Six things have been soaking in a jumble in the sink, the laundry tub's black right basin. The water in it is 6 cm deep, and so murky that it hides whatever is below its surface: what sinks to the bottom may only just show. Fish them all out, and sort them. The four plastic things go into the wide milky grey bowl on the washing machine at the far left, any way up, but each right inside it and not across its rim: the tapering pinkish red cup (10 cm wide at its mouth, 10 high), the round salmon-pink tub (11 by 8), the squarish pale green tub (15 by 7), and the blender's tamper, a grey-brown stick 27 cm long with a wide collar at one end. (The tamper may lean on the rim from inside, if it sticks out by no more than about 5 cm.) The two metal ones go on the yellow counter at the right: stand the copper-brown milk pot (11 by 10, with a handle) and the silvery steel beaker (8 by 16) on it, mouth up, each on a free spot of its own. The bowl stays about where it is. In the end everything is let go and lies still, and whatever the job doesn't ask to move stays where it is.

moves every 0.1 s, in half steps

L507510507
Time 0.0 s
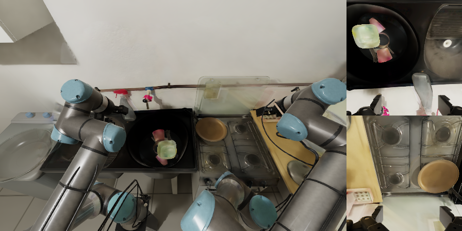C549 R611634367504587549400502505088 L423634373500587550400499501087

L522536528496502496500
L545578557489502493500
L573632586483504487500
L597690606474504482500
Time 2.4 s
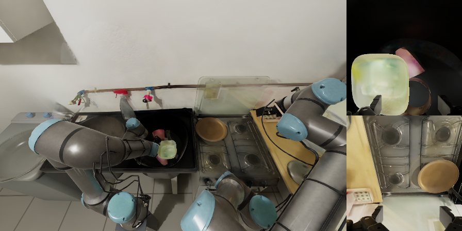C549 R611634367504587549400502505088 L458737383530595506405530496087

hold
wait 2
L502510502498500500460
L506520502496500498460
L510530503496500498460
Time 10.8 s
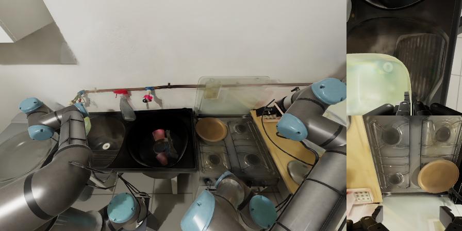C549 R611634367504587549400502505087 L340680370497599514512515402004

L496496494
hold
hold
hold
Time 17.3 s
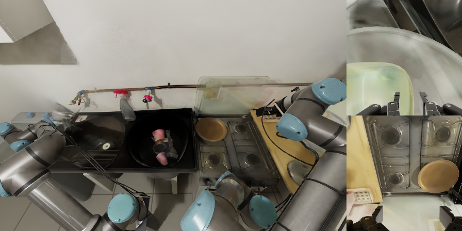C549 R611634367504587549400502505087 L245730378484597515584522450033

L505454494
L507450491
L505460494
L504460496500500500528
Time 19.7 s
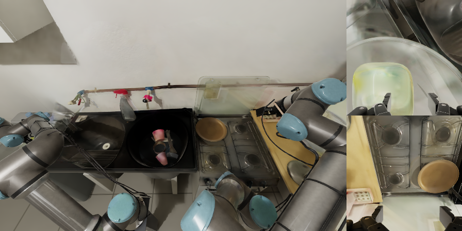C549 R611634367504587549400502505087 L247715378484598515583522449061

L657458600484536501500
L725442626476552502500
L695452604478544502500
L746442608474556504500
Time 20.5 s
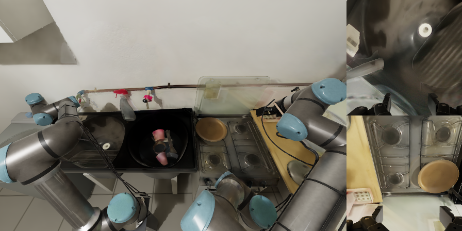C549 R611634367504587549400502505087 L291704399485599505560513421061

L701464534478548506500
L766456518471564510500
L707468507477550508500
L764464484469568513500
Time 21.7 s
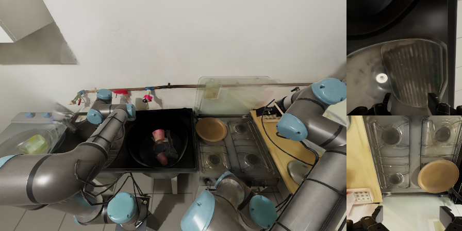C549 R611634367504587549400502505087 L379694385463593490475480405061

L635528359470588529500
L616540350470594531500
L594552352471594533500
L567558366475590532500
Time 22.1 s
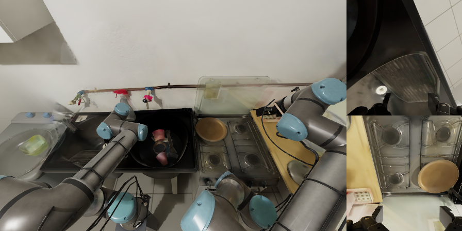C549 R611634367504587549400502505087 L394698368450586495446465423061

L543558390478580530500
L525552416482566526500
L513542443488548519500
L505528465491530513500
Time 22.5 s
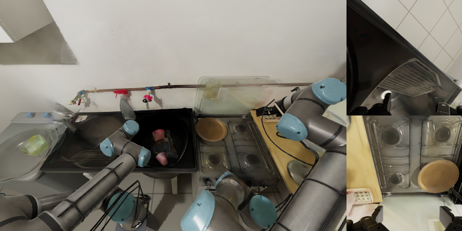C549 R611634367504587549400502505087 L398704357441581505432453444061

L502518480495518508500
L501510490496508504500
L500504494
L500502498
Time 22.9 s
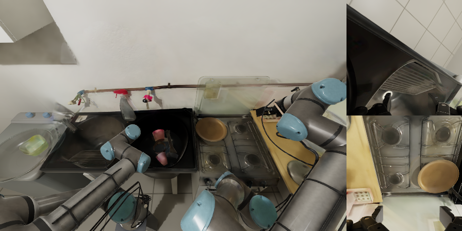C549 R611634367504587549400502505087 L398705355439579506430451449061

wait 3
L506502505
L524502518498502496500
L549506538495502490500
L584510565491502485500
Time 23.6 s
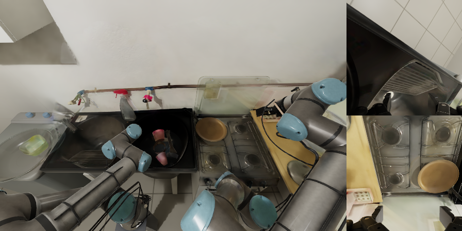C549 R611634367504587549400502505087 L400706357440580506429450450061

L620522593486504479500
L654536618482504473500
L686558637477506470500
L713582653475508466500
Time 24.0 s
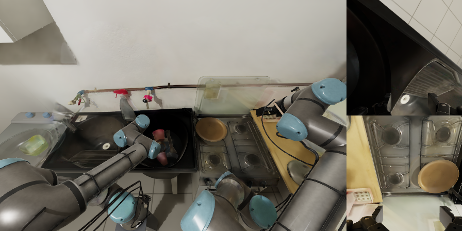C549 R611634367504587549400502505087 L417709369448586501424454455061

L673570622482506473500
L687592627480506472500
L699616630479506470500
L661598603484504475500
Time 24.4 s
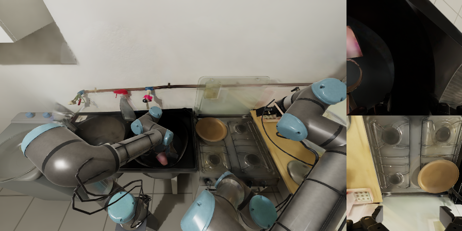C549 R611634367504587549400502505087 L439720385459591494417460461061

L679624608482506471500
L689646607479506470500
L653622584484506475500
L663642583484506473500
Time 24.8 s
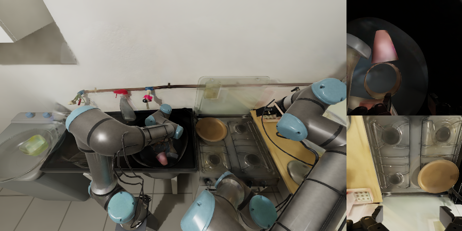C549 R611634367504587549400502505087 L460735397469594487412466466061

L663656577484506473500
L664668571482506473500
L656668562484506473500
L632652549486506477500
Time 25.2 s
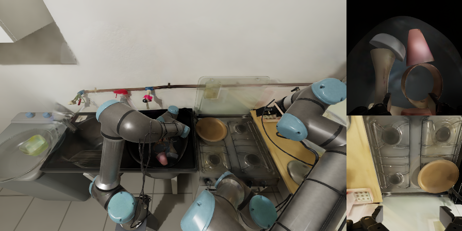C549 R611634367504587549400502505087 L477751404477596482409473470061

L599618534489504483500
L564578523493502489500
L539546513495502492500
L521524508
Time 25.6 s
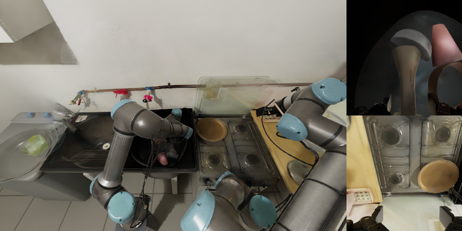C549 R611634367504587549400502505087 L488765408484596478406478473061

L510510505
L506504503
L504502504
L502500504
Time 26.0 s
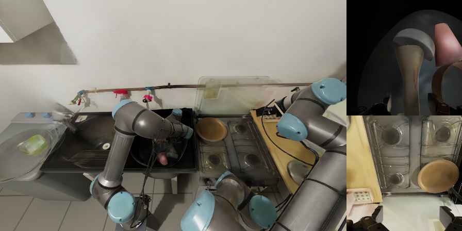C549 R611634367504587549400502505087 L489766408484596477406478473061

hold
hold
hold
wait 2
L498504502491494507490
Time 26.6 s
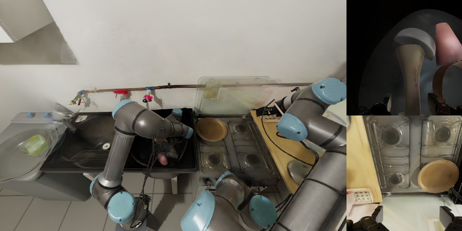C549 R611634367504587549400502505087 L489766409485596477406479473061

L496506504479490512490
L497510506467486519490
L495512508462484521490
L494520502467488519500
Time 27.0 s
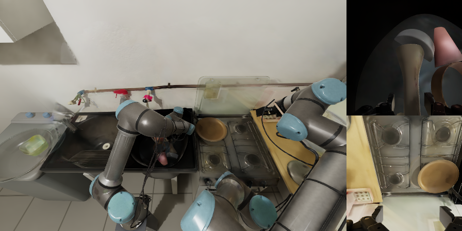C549 R611634367504587549400502505087 L489767410480592466409470471050

L492526495477490512500
L491534487487494507500
L489540483492496505500
L488542479
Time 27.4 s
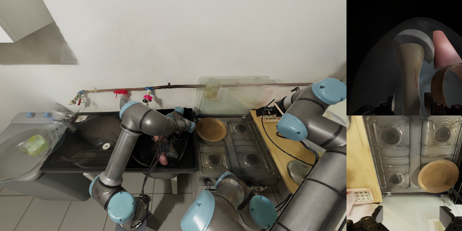C549 R611634367504587549400502505087 L488771409478588459411464471050

L488542479
L488540479
L490536481
L493530485
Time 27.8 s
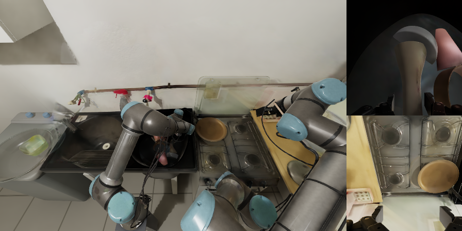C549 R611634367504587549400502505087 L486775407477588458412464471050

L495526486
L495520488
L497516490
L497512492
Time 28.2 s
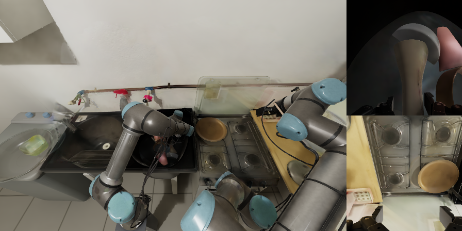C549 R611634367504587549400502505087 L486777406478588458412464471050

L500510494
L500506494500502500460
L500504496500502500460
L500502496500500500460
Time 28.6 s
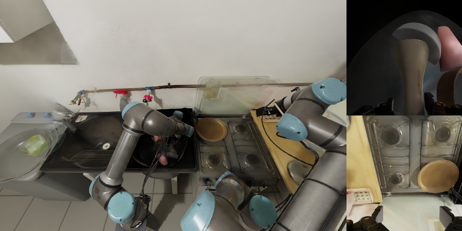C549 R611634367504587549400502505087 L486778405477588459412464471044

L500502496
L500502498500500500462
L500500498500500500468
L500500498500500500468
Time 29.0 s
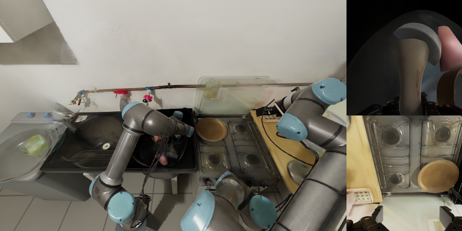C549 R611634367504587549400502505087 L486779405477588459411464471032

L500500498500500500468
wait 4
L500488498
L500476498
L500464498
L500454500
L498448502
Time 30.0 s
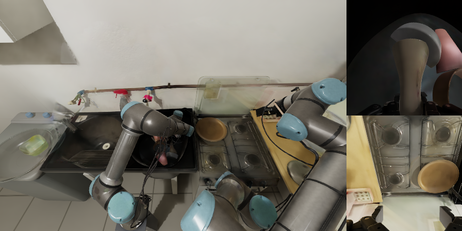C549 R611634367504587549400502505087 L485776405477588459411464471032

L498446502
L498446502
L498446502
L496446500
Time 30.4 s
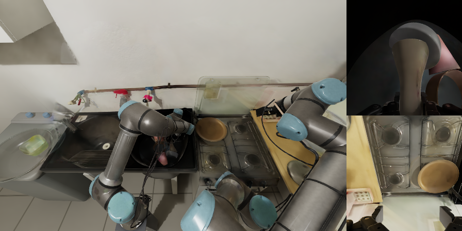C549 R611634367504587549400502505087 L485770405477588459411464471032

L496446500
L496458500
L498470502
L498480502
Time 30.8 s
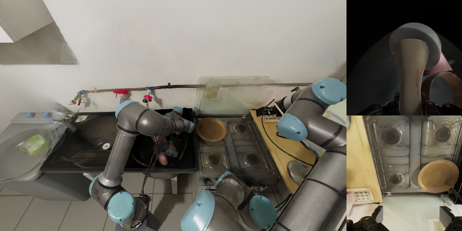C549 R611634367504587549400502505087 L485765404477588458411464471032

L498488502
L498492502
L498494502
L500494502
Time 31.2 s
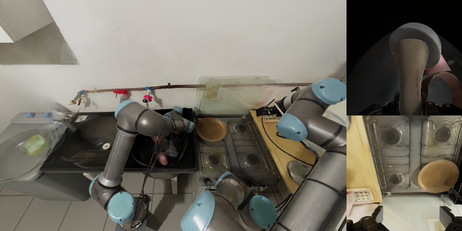C549 R611634367504587549400502505087 L485764405477588459411464471032

L500496502
hold
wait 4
L500482506500502498490
L501430518503510494490
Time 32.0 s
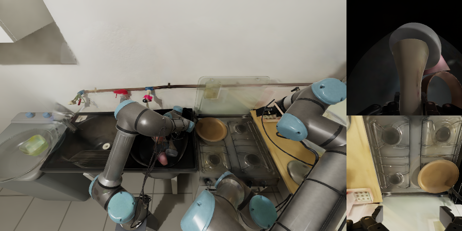C549 R611634367504587549400502505087 L485763405478588459411464471032

L499352534507520489490
L492258547511532483490
L491286539509528485490
L477218534512538481490
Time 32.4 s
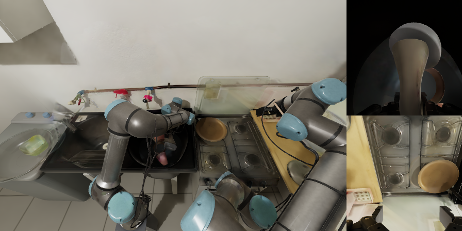C549 R611634367504587549400502505087 L485741410479591464407470479032

L478284520509528485490
L458218507513538483490
L466282499511530487490
L442218479513538485490
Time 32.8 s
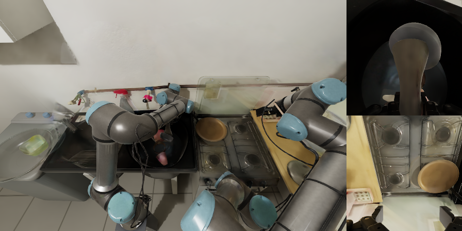C549 R611634367504587549400502505087 L481711412480594471403477491032

L452282478511530489490
L428230454513538487490
L442294459511528489490
L420256434513536489490
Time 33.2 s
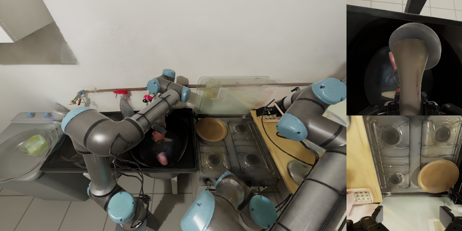C549 R611634367504587549400502505087 L475685409482596478402482502032

L437318445509526491490
L424298426511530491490
L419306418511530493490
L428334424509526493490
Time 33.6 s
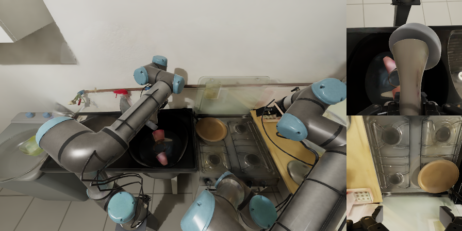C549 R611634367504587549400502505087 L465658400483597485402486515032

L445380442508520495490
L465426463504512498490
L480462480502506498490
L491482491
